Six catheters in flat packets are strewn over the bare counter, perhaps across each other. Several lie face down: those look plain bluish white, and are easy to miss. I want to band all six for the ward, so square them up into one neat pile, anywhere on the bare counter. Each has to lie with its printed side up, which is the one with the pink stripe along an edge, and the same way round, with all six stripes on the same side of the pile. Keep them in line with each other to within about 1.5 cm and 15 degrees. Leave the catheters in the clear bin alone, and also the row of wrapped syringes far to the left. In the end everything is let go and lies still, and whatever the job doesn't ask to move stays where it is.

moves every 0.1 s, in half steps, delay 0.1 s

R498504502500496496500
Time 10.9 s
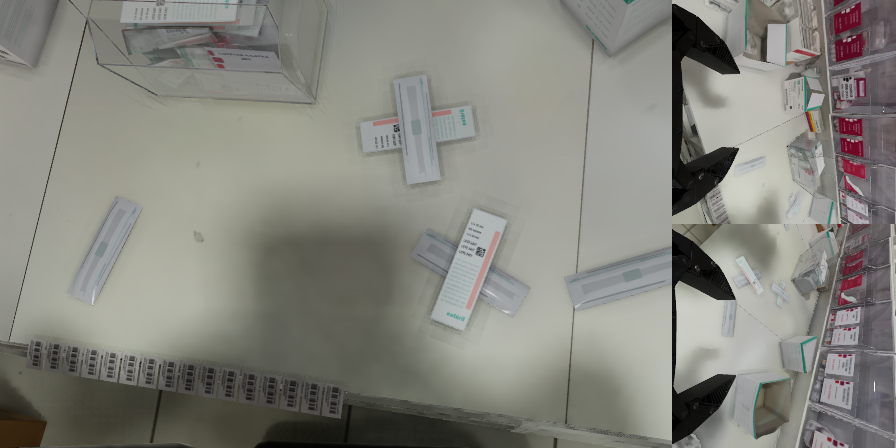C572 R561669278473559576594499534103e544678178 L341669289532559574591501460103e351679188

R496508502497494492500
R489526509492480477500
R481540514486464459500
R472558519479448448460e559422464
R466570521474438442460e580402478
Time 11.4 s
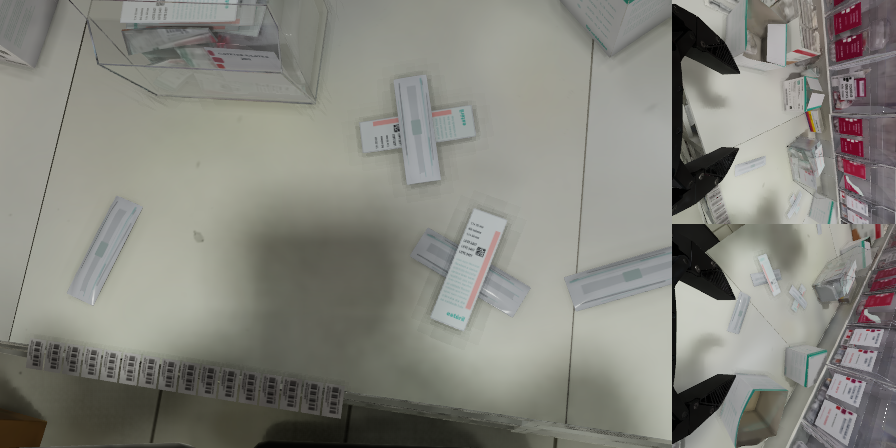C572 R559674281474569567583481553101e549672176 L341669289532559574591501460103e351679188

R464578518468434443460
R464578520466432445467
R462576522465430451483
R464576522463428455492
R468572521462430462500
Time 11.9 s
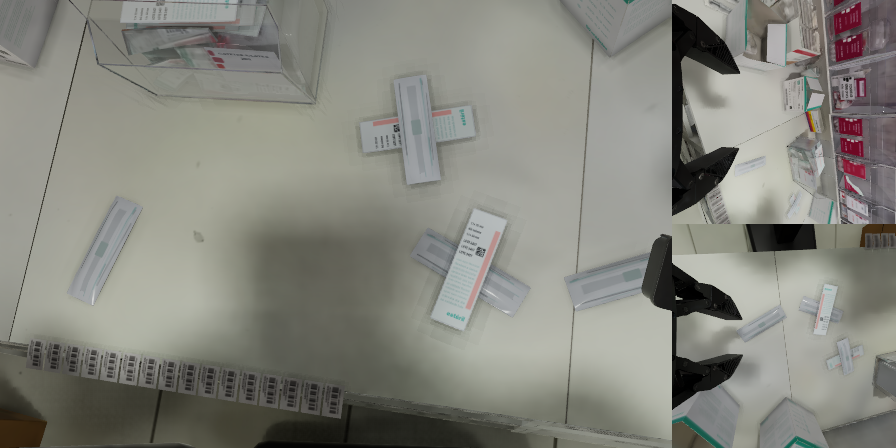C572 R550691288485594532523472593052e571647185 L341669289532559574591501460103e351679188

R470568521460434466500
R478552516467452475500
R485538512474466484500
R494522505485482491500
R502510502496494496500
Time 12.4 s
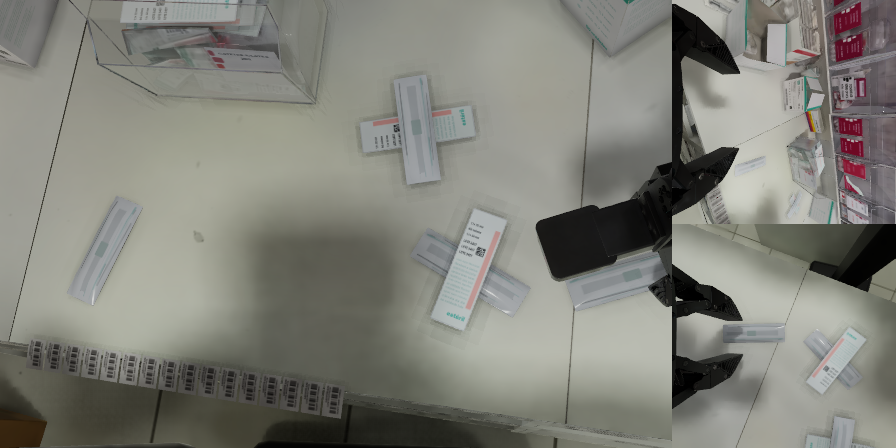C572 R544704293499600501475498597051e581626214 L341669289532559574591501460103e351679188

R500504498
hold
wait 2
R504508498 L508500501500502500500
R506514495 L514500501498504500500
R507534493 L549496505496514498500
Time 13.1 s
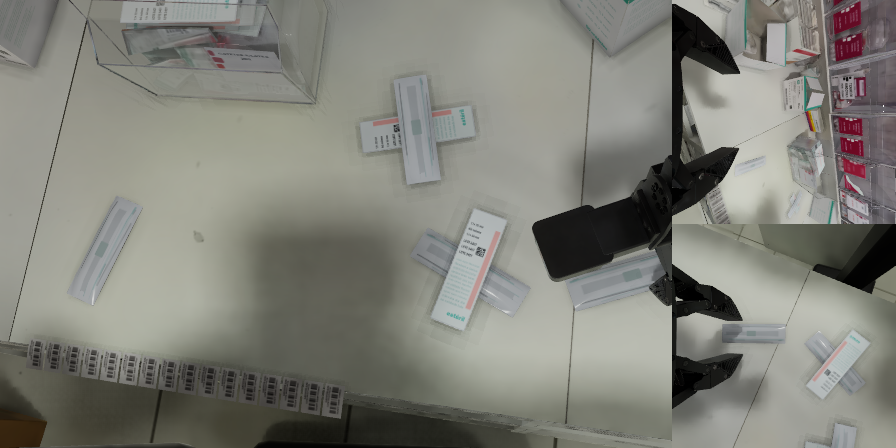C572 R544705292500600501473499596051e581625216 L342669289533559574591501459103e351679189

R511548491498504500500 L581494508494524497500
R509542489 L614492511493536495500e460480524
R504528496 L632490513495542492500e458480540
R502518500500500498494 L634488515499544492500
R502512498500500498494 L638486516503548488500
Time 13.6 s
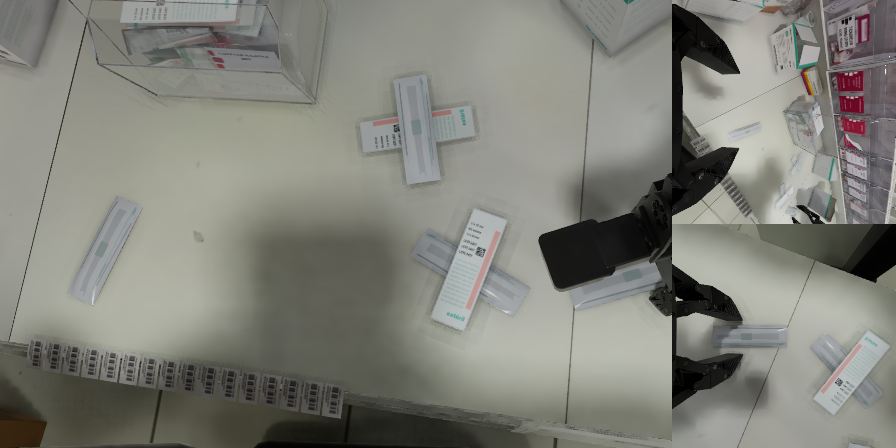C572 R546714291500600500475500597051e581625216 L368668291555559559576493436103e345676195

R500506498500498500492 L642486516507548485460
R498504498500500500494 L642484516512548483460
R500504498500500500491 L642482516518548480460
R500506498500500500492 L642484514520546476466e523526546
R500506498500500500487 L644486512522546474483e528526537
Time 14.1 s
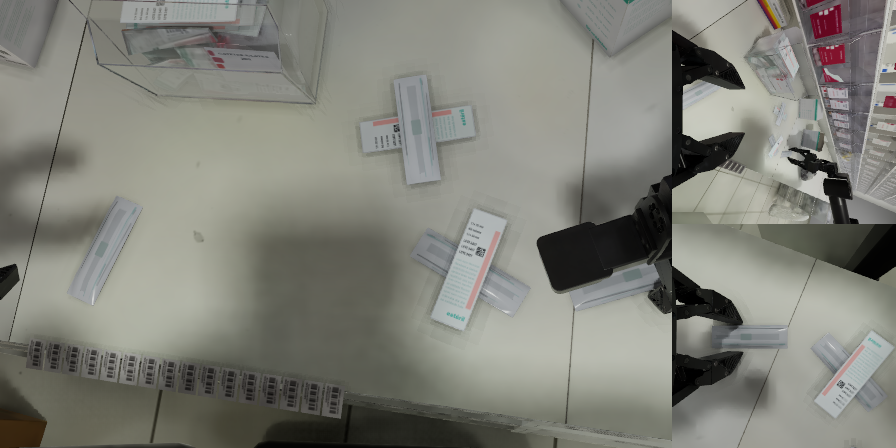C572 R546714291501600500475500597044e581625216 L404665295583545534541492409063e346682210

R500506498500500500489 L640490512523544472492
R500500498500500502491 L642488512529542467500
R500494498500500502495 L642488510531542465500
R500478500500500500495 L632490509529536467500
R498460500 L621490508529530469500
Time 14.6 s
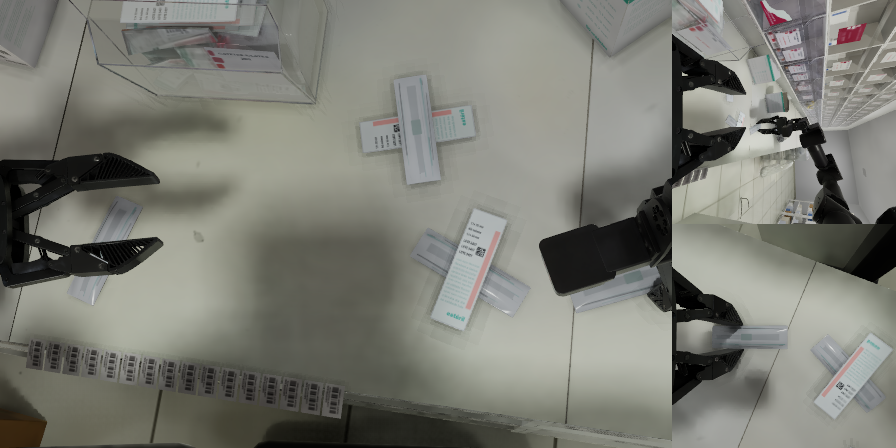C572 R546713290500600500475500597036e581626215 L440662298599515507505513401051e357689220

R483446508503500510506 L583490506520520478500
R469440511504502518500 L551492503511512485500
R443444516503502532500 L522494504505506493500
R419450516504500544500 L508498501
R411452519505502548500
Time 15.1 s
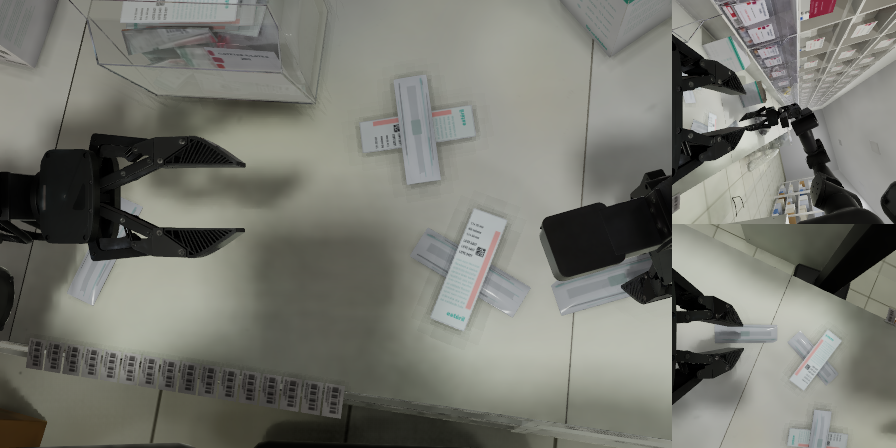C572 R536701291482598500475496597033e581627213 L455660299600500494495525403051e368694227

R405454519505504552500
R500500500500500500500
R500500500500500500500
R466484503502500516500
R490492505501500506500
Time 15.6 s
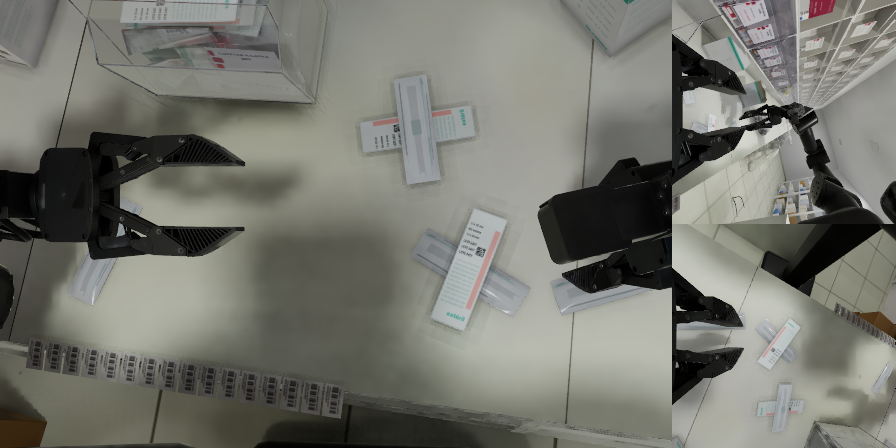C572 R523696293460592502478489597032e581627212 L455660300600500494494525403051e368694227

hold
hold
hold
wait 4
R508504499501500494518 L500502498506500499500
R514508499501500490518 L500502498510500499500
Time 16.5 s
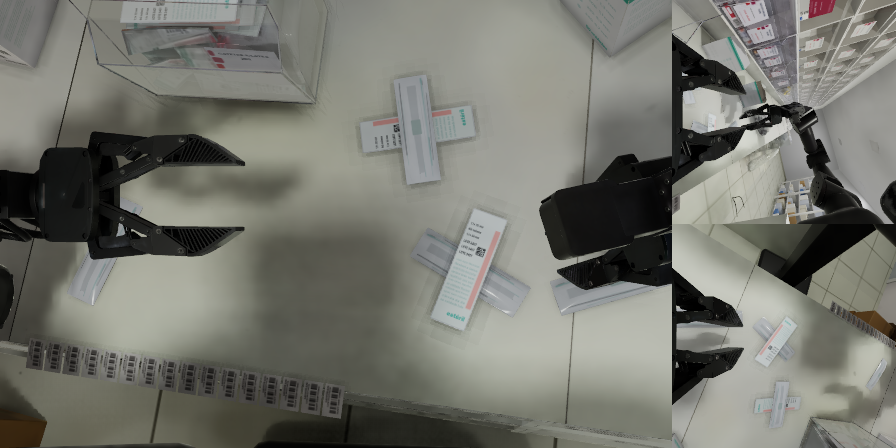C572 R523695293459591502478488597034e581627213 L455660300600500494494526404051e368694227

R540518496499498470514 L499504494528500497500
R566530495499496452505 L501506490546500497500
R560530494499496452500 L501510490546500497500
R554530493498496458500 L501508492542500496500
R531520493497496474500 L500506496524500498500e490496501
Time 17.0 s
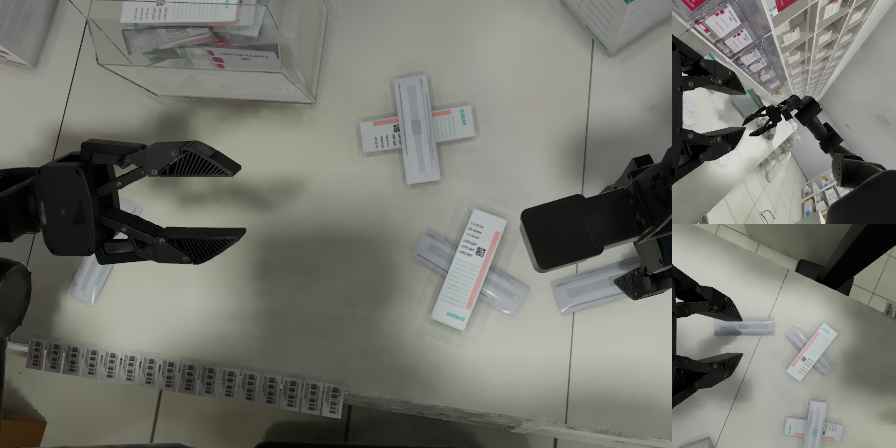C572 R537701293492600502474496597049e581624216 L455660298600500494495557418051e370695226

R509510493497498490500 L502504498508500499500e480494502
R502504496 L498504498
R500504498
hold
hold
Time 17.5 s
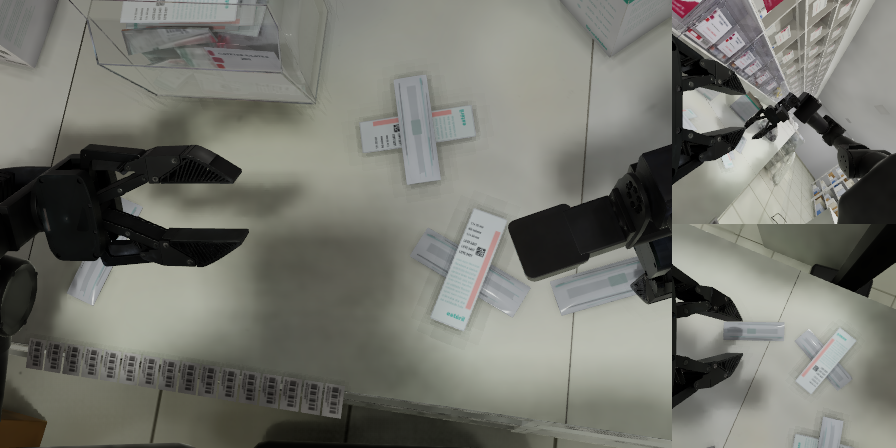C572 R540703292500600501473499596049e581623218 L455661298600500494496563422051e369694226

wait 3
R504508498
R508516495500502500500
R511538489
R517554486498506500500
R513548487
R507534493
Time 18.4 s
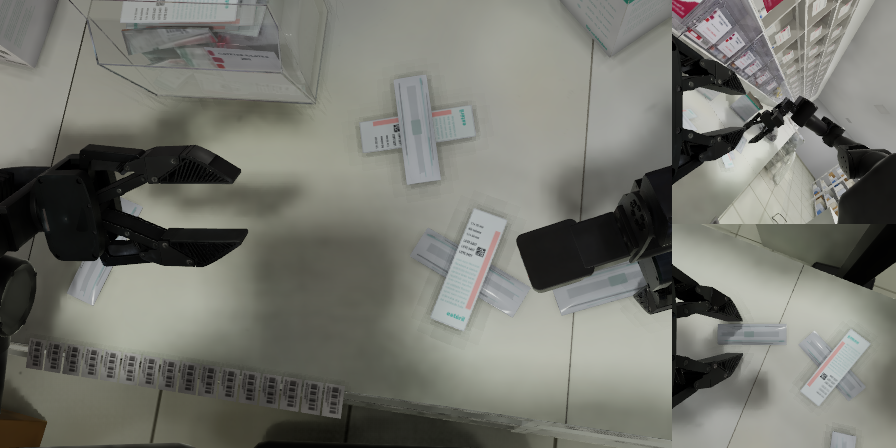C572 R542711291500600501475499597049e581625217 L455661297600500494496563422051e369694226

R502520498
R502512498
R502506500500500500492
R502504500500500500492
R502502500500500500494
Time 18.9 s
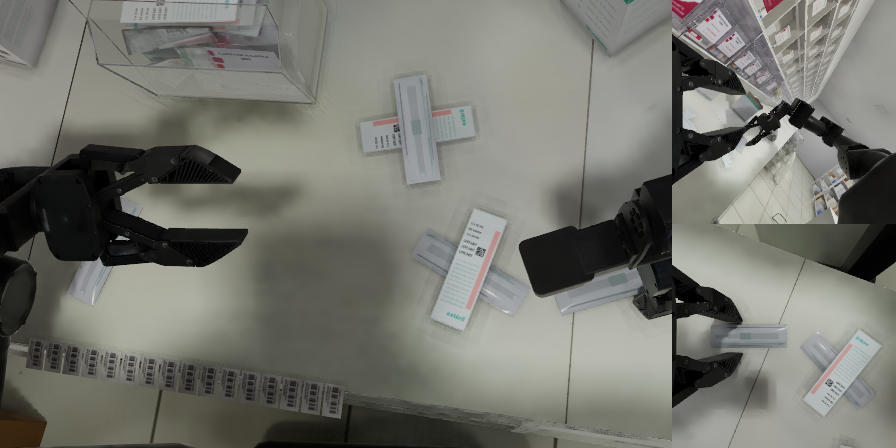C572 R542714291500600500475500597047e581625218 L455661297600500494496563422051e369694226

hold
R502504500
R502504500
R502504500
R502504500
R502504498
R502504498
R502504500
R502504500
R502504498
R502504498
R502504500
R502504500
R502504498
R502504498
R502504500
R502504500500500500493
R502504498500500500493
R502504498500502500488
R502504500500502500489
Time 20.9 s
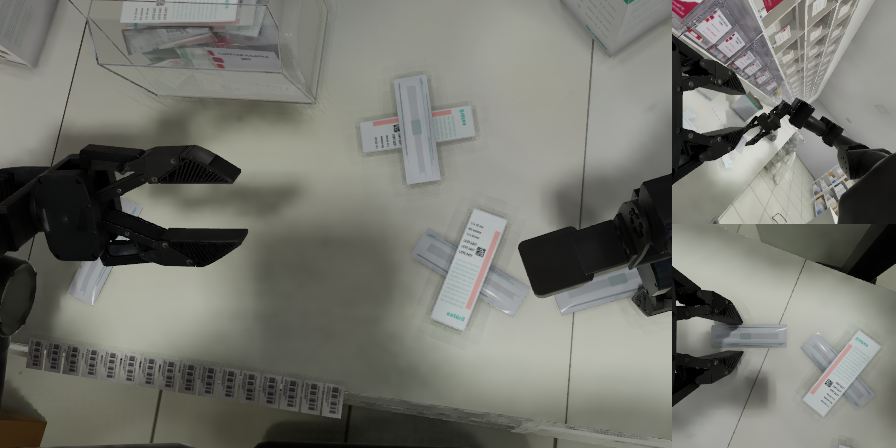C572 R542714290500600500475500597041e581625218 L455661297600500494496563422051e369694226

R502502500500502500491
R502502500500500500495
hold
hold
R502502500500502500506
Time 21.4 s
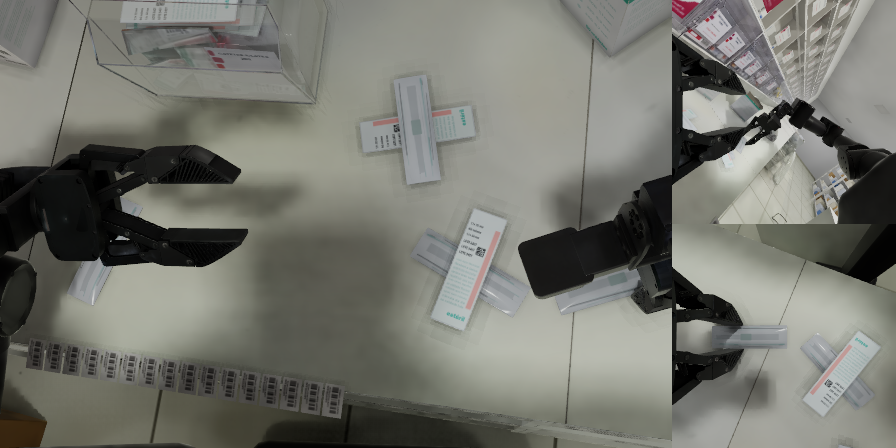C572 R542714290500600500475500597036e581625218 L455661297600500494496563422051e369694226

R502500500 L502500500506500499500
R502498498 L502502498512500499500
R502496500 L502502498514500499500
R500494500 L502502498512500499500
R500476500 L502502500506500499500e490496505
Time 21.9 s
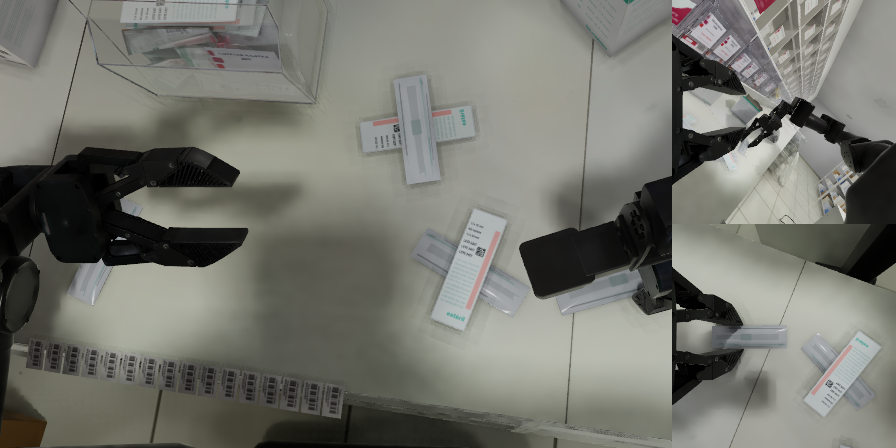C572 R543714290500600500475500597036e581625217 L455661297600500495496569428051e369694227

R498460502 Le486496503
R485446510503498510500
R471440511504494516500
R451444517505492528500
R432452521506490540500
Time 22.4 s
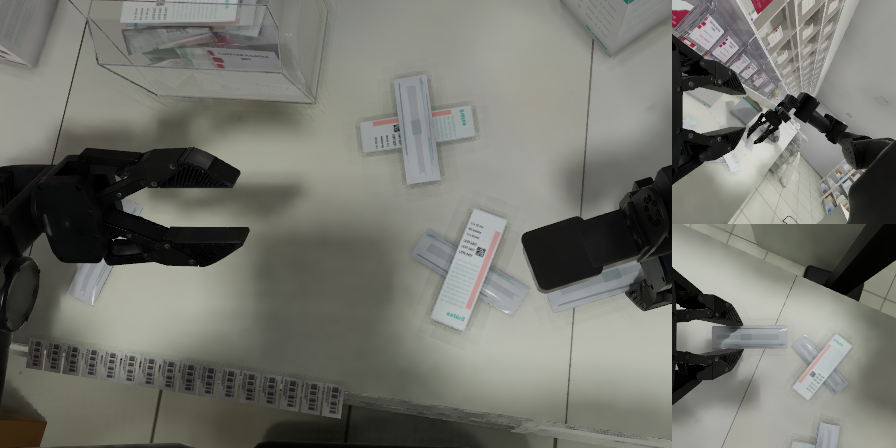C572 R537704290491600500472498596036e581626214 L455661297600500495496570429051e368694227

R426456523509488545500
R422456522511488547500
R420458520511488547500
R419460518511488547500
R419462518511488545500
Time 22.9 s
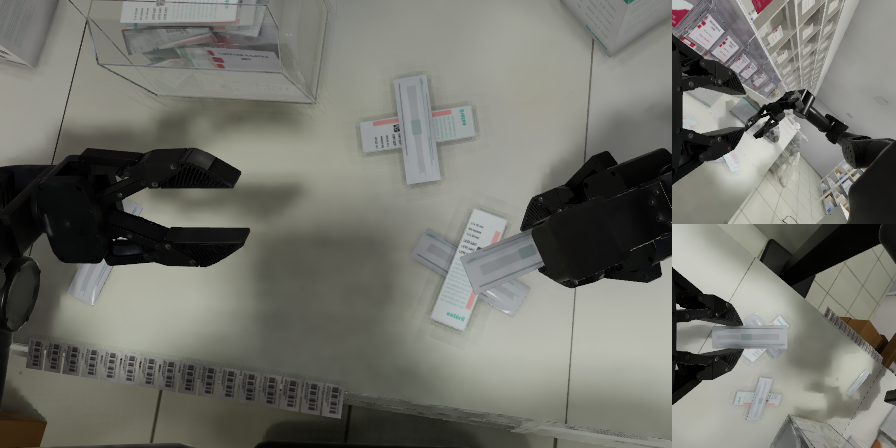C572 R515692295450586504466476591036e581625215 L455661297600500495496570429051e368694227

R419464514511488545500
R419466512511490547500
R421468512511490547500
R421470512511490545500
R419472512513492545500
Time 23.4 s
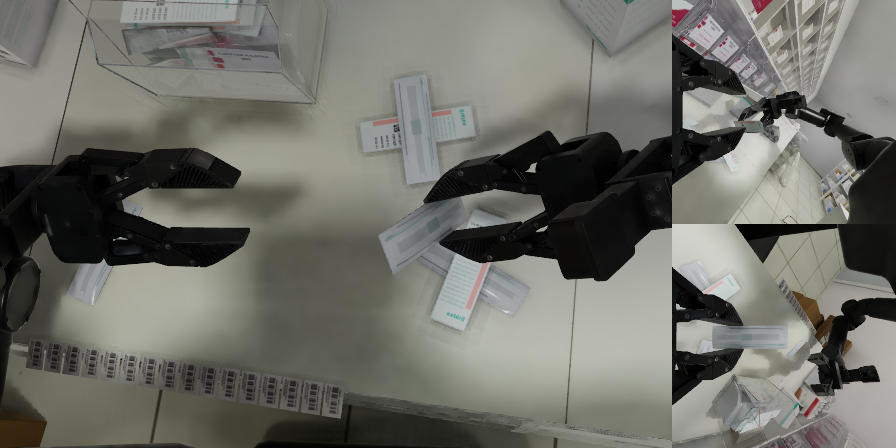C572 R492680299416555507474451583036e580621226 L455661297600500495496570429051e368694227

R419472510513492545500
R416474508513492545500
R418474508512494543500
R420474508512496543500
R440482506509498531500 Le490496503
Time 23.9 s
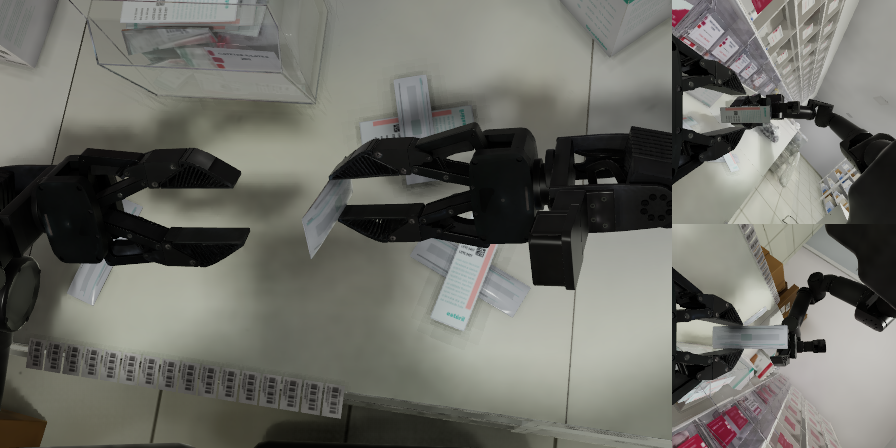C572 R471670303401514507496432574036e573623246 L455661297600500495496570429051e368694227

R458490504506498521500 Le490496503
R478492504503498512500
R490498501
hold
hold
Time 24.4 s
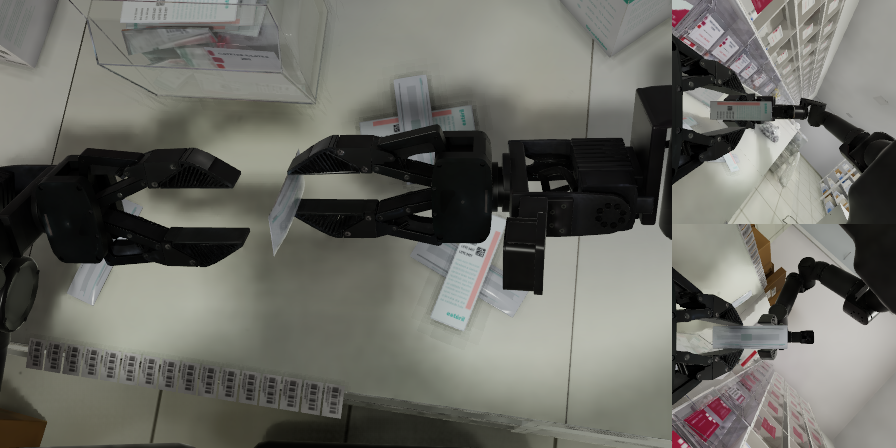C572 R464668304400500506504430571036e568629254 L455661297600500495496570429051e367694227

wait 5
L506498497
L514496497
L532494495
L546490493
L541490492
L532494495
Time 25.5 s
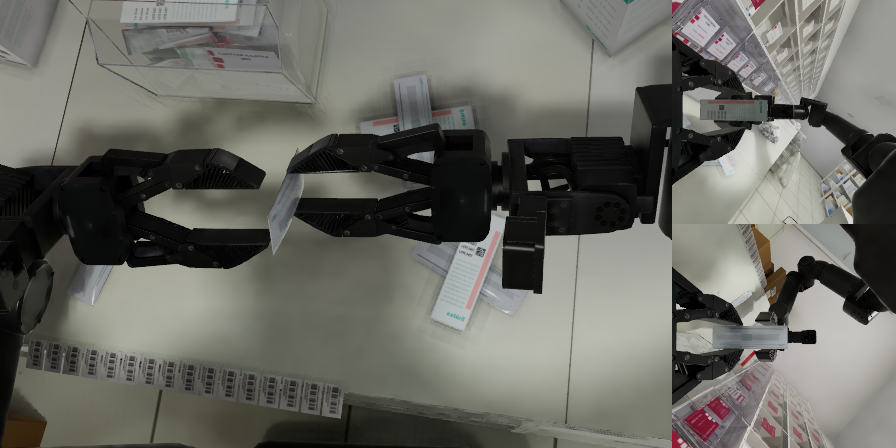C572 R464668304400500506504430571036e568629254 L461660296600500495496570429051e369694228

L518498498500500500494
L510498499500500500494
L506498499500500500477e488496505
L504498500500500500480e486494505
L500502500500500500486
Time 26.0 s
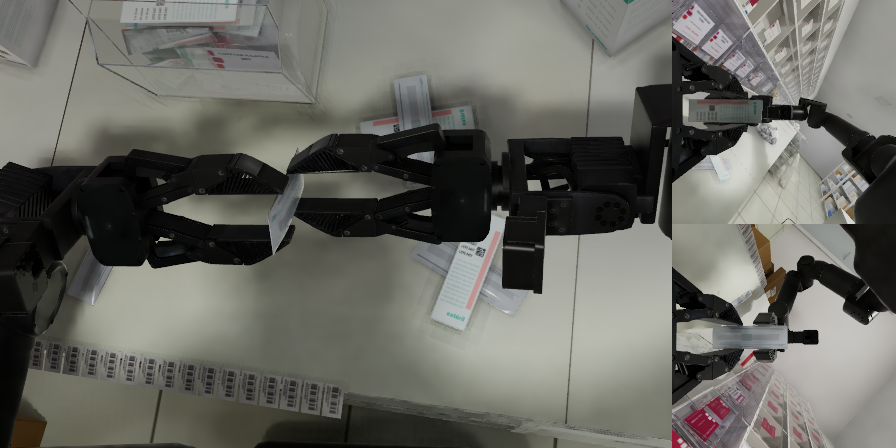C572 R464668304400500506504430571036e568629254 L465660296600500495497570429039e370694229

L500500500500500500492
R500500500500500500515 L500500500500500500492
R502500500500500500515 L500500500500500500492
R510500499500500500511
R516500500
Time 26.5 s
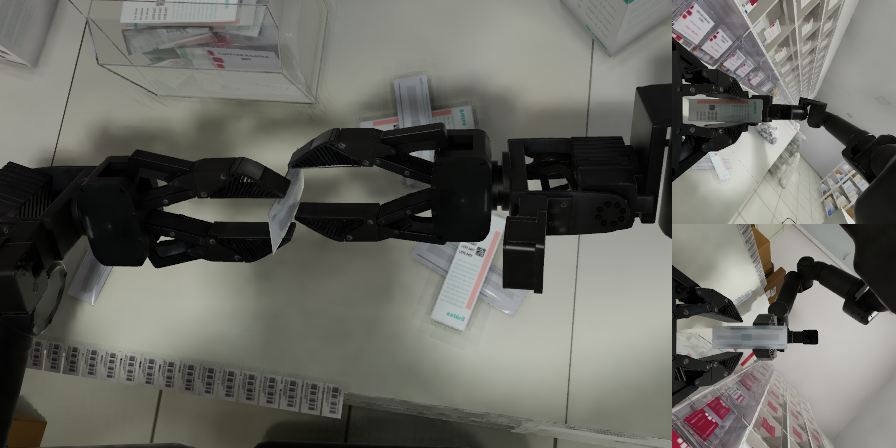C572 R464667304400500506504429571047e568629253 L465660296600500495496570429036e369694229

R542506500503502492500 L500504500500500504490
R564514498504502483500 L498508500503500508490
R571524503508500463500 L496528500511502527490
R565536506513500444500 L494546501518502544490
R559534508517496432500 L490556501526506562490
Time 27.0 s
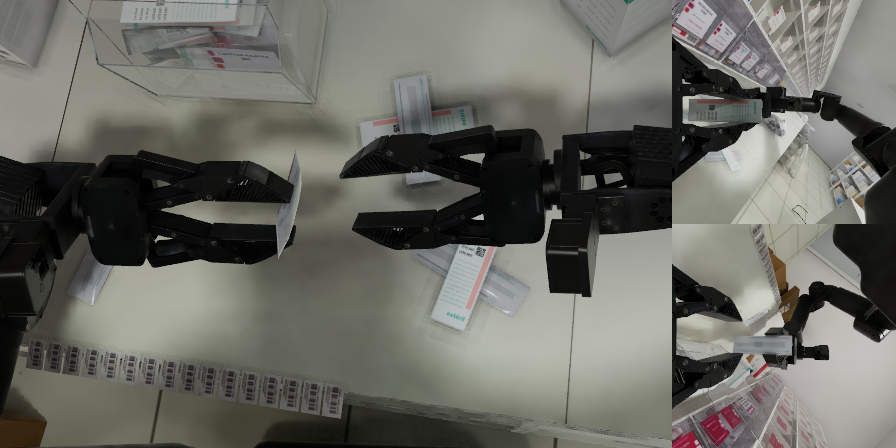C572 R476674303402521505488428569049e572624247 L465665296599514495486572432036e366692233

R555538505519492424500 L490568501529510573490
R551534507519488424500 L488566503532514575490
R551534505517486424500 L490566503530518575490
R551538505512484422500 L490566505526522576490
R547540503510480423500 L492562505524524576490e524428618
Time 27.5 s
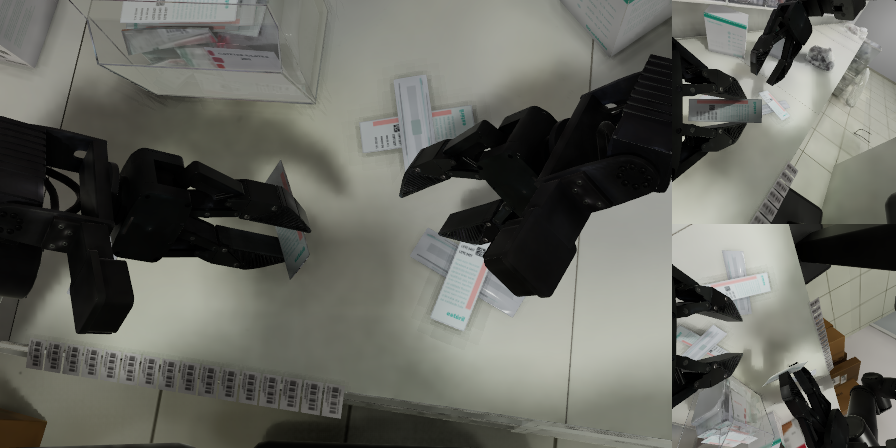C572 R493689303440580503435449557049e575613239 L461685296567574495433558453036e361681253

R544540502507478425500 L495562507519526574490e542424616
R544540500501480430500 L491562507518528577490
R532530499501484450500 L497548506512522561490
R520522498499488466500 L497536510511518549490e543392586
R510510499498496482500 L495518513507510529490e526418556
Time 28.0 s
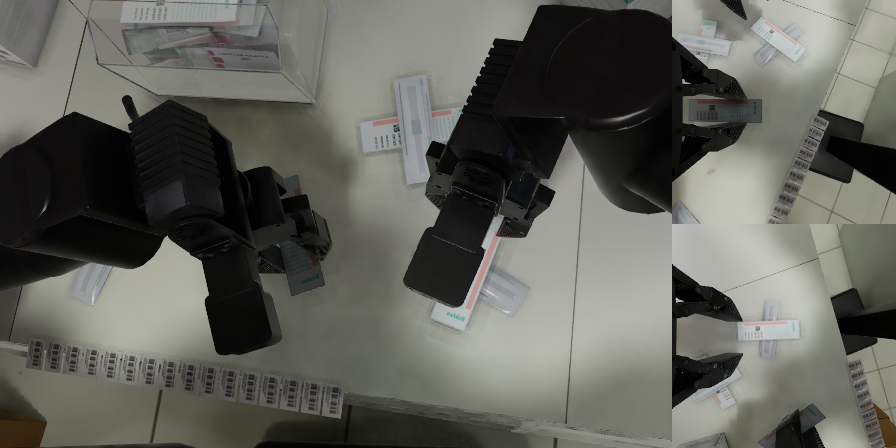C572 R504698304494600501410495543049e566602251 L458702296510599497403509476036e370663278

R502504500 L497502512505506514490
L499498506503502506490
Le503488506
Le498490504
hold
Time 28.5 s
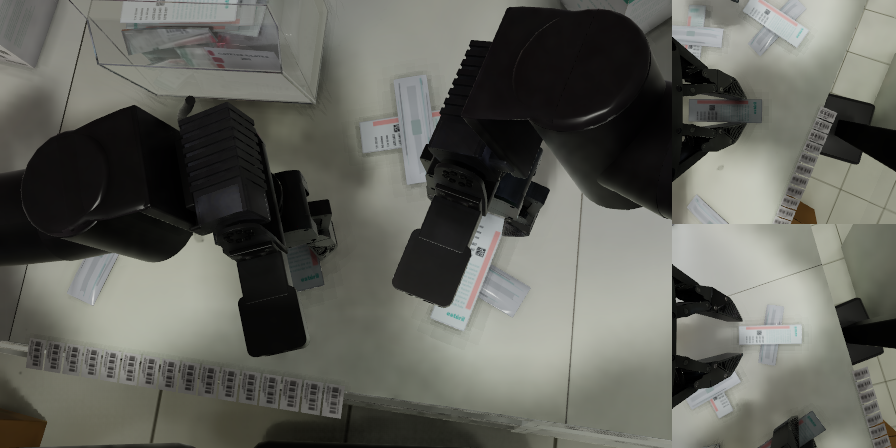C572 R505699304500600501409499542049e564600254 L458704297500600500402500480036e374653285

hold
hold
R500508500 L503506490
R502516500 L504514480
R502540498500498500500 L510532455e498494502
R502558498 L514548434e502496502
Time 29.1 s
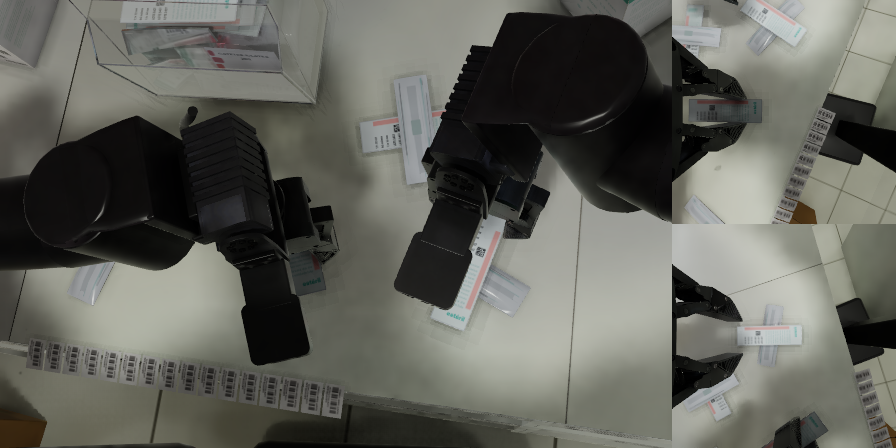C572 R505702304500600501409499541049e564601255 L459706294500600500402500479036e374653285

R501552494 L505540453
R502538496 L503530474
R500522500500498500496 L503518490e499478508
R500512500 L501512492e497464514
R500504502500500500479 L496500504504500500515
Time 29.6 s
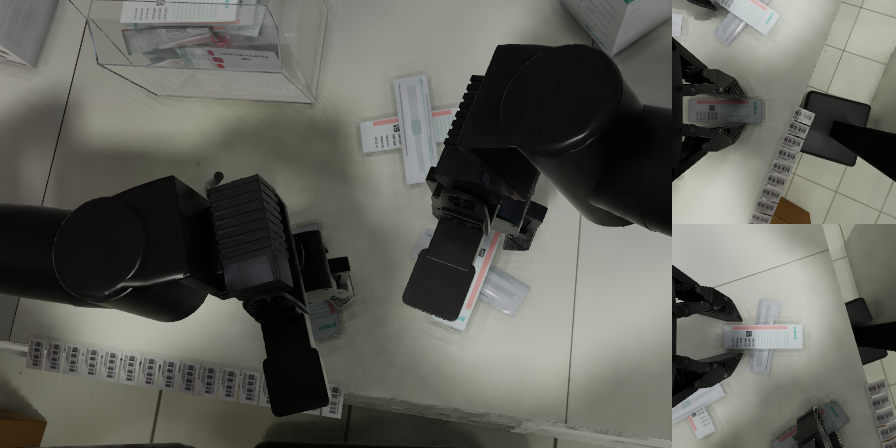C572 R505711303500600500408500540048e563604257 L461714286500600499402500479036e374652285

R500500502500500500480 L496500504502500500515
R500500502500500500486 L498494502500500500512e499468512
R500498502500500500492 L498486502500500500505e502458516
R500484502500500500492 L489462511504502502500
R500472502500500500492 L485448510502504502500
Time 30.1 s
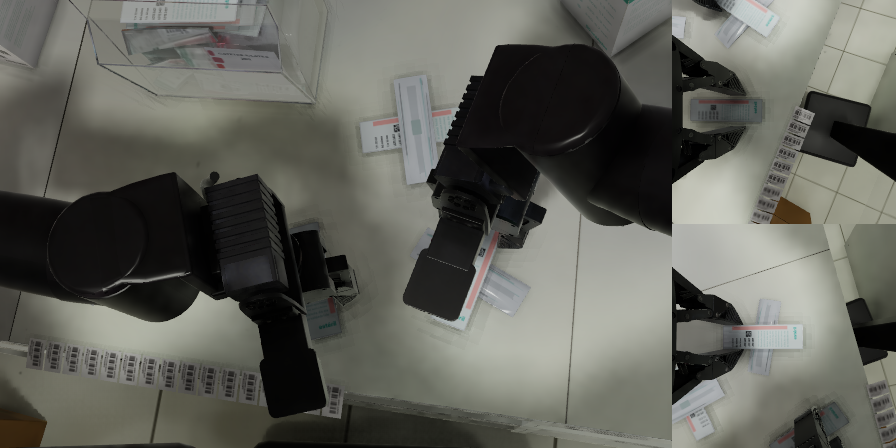C572 R505711303500600500408500540036e562604258 L460712286500600499402500480049e373644287

R487456507502496500490 L456456522502514500500
R473448509502492502490 L429472533502524498500e424446485
R433460517502478502490 L392486549500528500500e398446468
R404476524502466500490 L369492559502534502500
R378490524502458500490 L361498562502534502500
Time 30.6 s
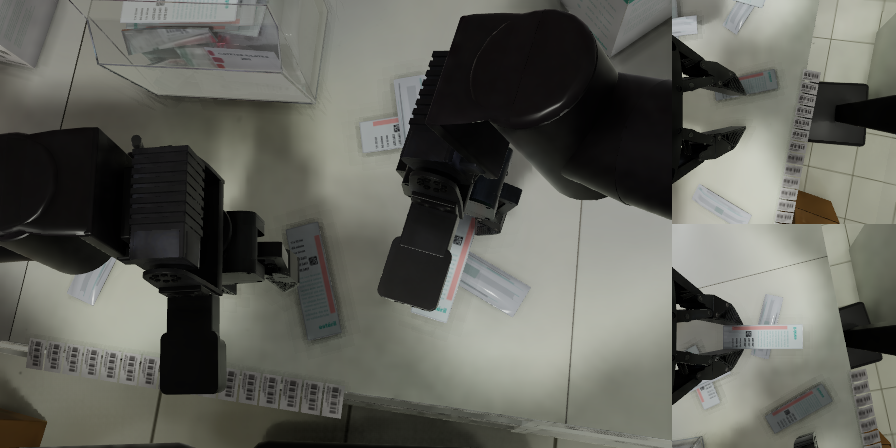C572 R496702305500600500405500530036e557601261 L444704291501600499400501503049e359635284

R366496525500454500490 L361498558502534502500
R362498526500452500490 L365496558500532500500
R362500528500454500490 L369496555500532500500
R388500523500464500490 L396496545502526500500
R409500517500472500490 L421496534502518500500
